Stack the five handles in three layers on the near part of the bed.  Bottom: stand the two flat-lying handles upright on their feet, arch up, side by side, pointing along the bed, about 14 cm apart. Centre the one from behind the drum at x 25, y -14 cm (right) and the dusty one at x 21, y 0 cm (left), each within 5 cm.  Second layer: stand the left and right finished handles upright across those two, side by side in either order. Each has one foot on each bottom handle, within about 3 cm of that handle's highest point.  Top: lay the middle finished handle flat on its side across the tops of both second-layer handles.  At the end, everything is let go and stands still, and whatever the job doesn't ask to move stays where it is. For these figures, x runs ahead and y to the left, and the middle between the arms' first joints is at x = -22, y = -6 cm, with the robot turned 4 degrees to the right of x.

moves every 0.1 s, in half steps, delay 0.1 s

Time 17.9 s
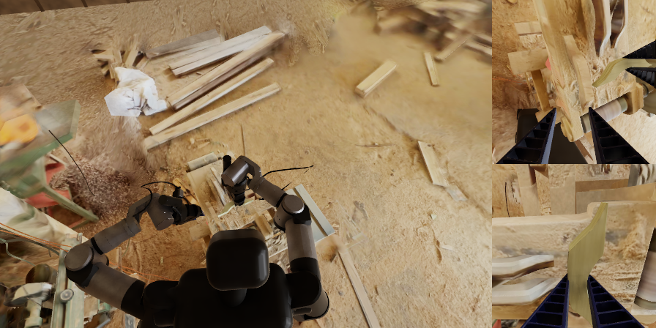C556 R485799393496600503546504411024e538730349 L448783370533588534588458521043e374720306

R491474492512470519490
R486476489512470521490
R486478487512470519490
R485480485512470519490
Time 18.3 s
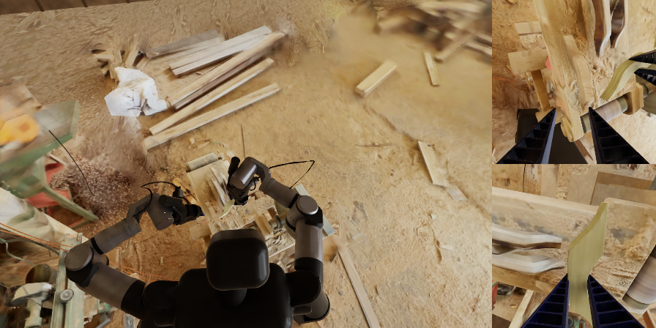C556 R483794392483598509560517422024e549731349 L448783370533588534588458521043e374720306

R481480484512470521490
R481482484512472519490
R481486482512472519490 L518496504506502493500
R479488481512470521490 L536494505509504488500
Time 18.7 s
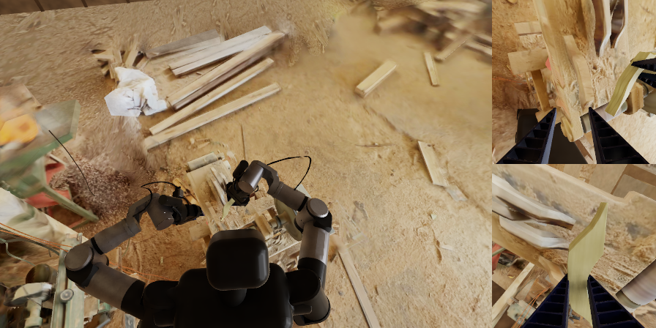C556 R479790389466593513573535441024e558734347 L448783370534587534588457521043e374720306

R479492481510472519490 L538494504511506486500
R477492481510472519490 L538492506514506484500
R479492481512472519490 L530494504514504484500
R483494484512472519490 L524496503514504484500
